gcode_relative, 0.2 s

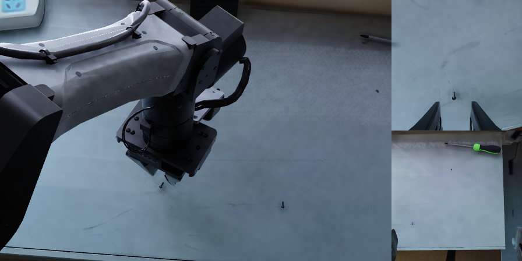R 272 -273 318, 46 1 -89, 1 -100 -1, 98. L 250 41 34, -17 3 -98, -39 -92 4, 27. Camera 2 0 718, 41 1 -91, 8 -100 3

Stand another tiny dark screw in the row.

T2 G91 G1 X-0.5 Y0.1 Z-2.3 A0.1 B-0.3 C-0.1 S27.5
